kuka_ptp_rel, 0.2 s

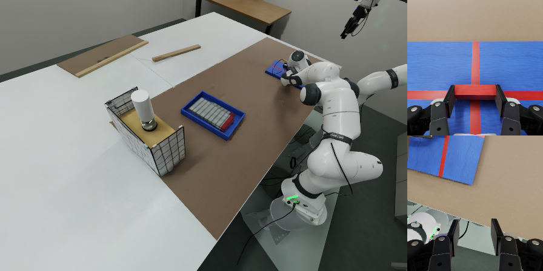R joints -17 -35 -10 -125 -6 90 -45, 311 -571 328, 0 0 -100, 34 -94 0, 40. L joints -51 62 -17 -59 -29 160 57, 467 -423 41, 8 -76 -65, -100 -10 -1, 57. Camera 264 981 717, 32 -49 -81, -74 -66 11

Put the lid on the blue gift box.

L: PTP_REL {A1 0.06, A2 -0.08, A3 -0.06, A4 -0.14, A5 -0.13, A6 0.07, A7 0.11}
L: GRIP(17.1)
